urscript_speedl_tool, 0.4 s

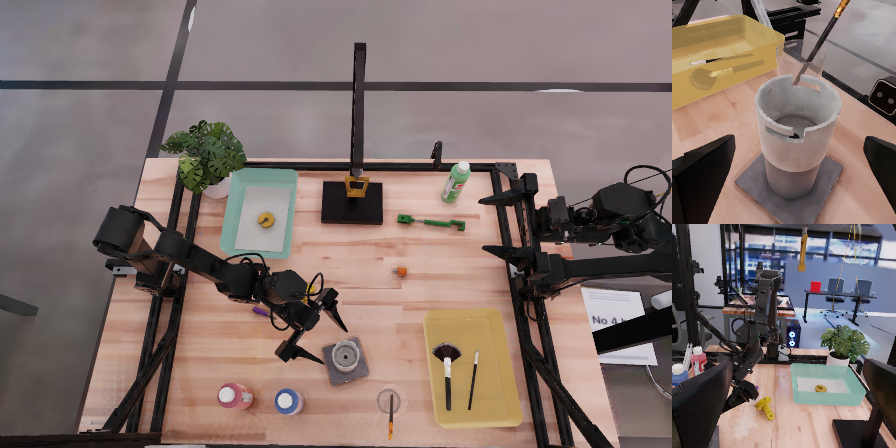R 255 642 300, -100 2 5, 5 -8 100, 80. L -20 913 141, 72 44 -54, -60 0 -80, 80. Camera 1025, -1 90 43, 100 1 0

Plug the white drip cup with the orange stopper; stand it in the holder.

speedl(in_tool([0.000, 0.000, 0.000, 0.00, 0.00, 0.00]), a=5) # right
rq_move(0) # right
speedl(in_tool([0.002, -0.004, 0.028, 0.00, 0.01, 0.00]), a=5) # left
rq_move(0) # left
